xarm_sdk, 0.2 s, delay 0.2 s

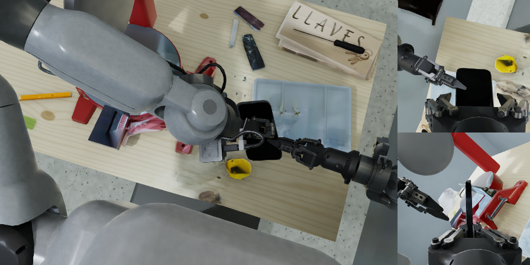R 313 -134 197, 8 97 -24, 59 -24 -77, 11. L 296 -86 239, 14 -45 -88, -28 84 -47, 88. Camera 122 -10 1020, 19 6 -98, 29 -96 0
right.set_servo_cartesian([313.1, -133.6, 197.3, -107.1, -36.2, 5.7])
right.set_gripper_position(109)
left.set_servo_cartesian([296.5, -85.9, 239.2, -152.2, -0.5, -161.9])
left.set_gripper_position(840)

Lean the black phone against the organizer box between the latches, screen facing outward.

right.set_servo_cartesian([312.1, -133.0, 195.3, -108.2, -36.8, 7.4])
right.set_gripper_position(0)
left.set_servo_cartesian([289.7, -83.8, 244.0, -152.4, -0.5, -162.3])
left.set_gripper_position(850)
